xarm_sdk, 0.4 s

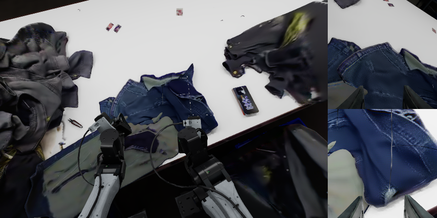R 240 -201 158, 67 -28 -69, -30 -95 9, 39. L 401 55 156, 92 -17 -36, 3 -87 49, 40. Camera 77 -30 826, 40 -15 -90, -35 -94 0
right.set_servo_cartesian([240.5, -200.9, 157.6, 172.4, -46.0, -11.9])
right.set_gripper_position(339)
left.set_servo_cartesian([400.9, 55.0, 156.3, 126.8, -52.5, 48.8])
left.set_gripper_position(347)

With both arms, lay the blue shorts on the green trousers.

right.set_servo_cartesian([239.3, -198.8, 150.8, 171.2, -44.5, -10.0])
right.set_gripper_position(344)
left.set_servo_cartesian([394.8, 54.4, 144.4, 129.9, -51.5, 45.9])
left.set_gripper_position(344)
